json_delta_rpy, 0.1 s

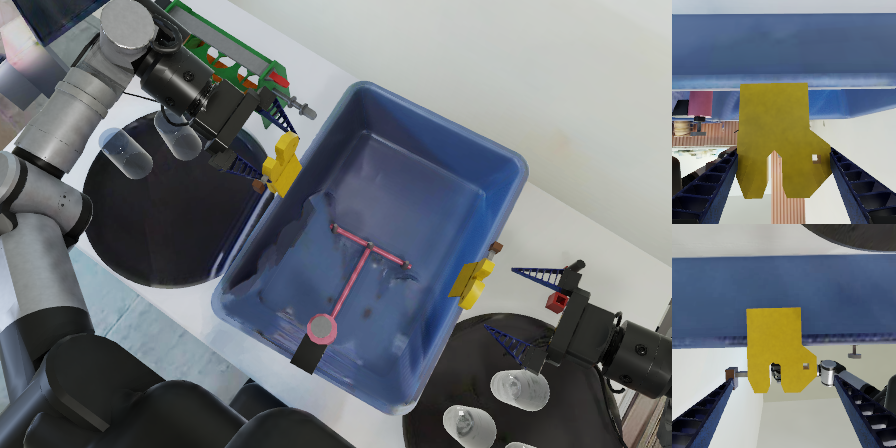R 418 -143 170, -8 93 -37, -100 -8 -1, 101. L 401 280 207, 7 -83 -55, 100 9 0, 85. Camera 190 22 935, 23 16 -96, 57 -82 0

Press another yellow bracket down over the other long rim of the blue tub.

{"left": {"position": {"x": 0.5, "y": 0.1, "z": -1.9}, "rotation": {"roll": 0.2, "pitch": 0.1, "yaw": 0.0}, "grip": 0.43}}
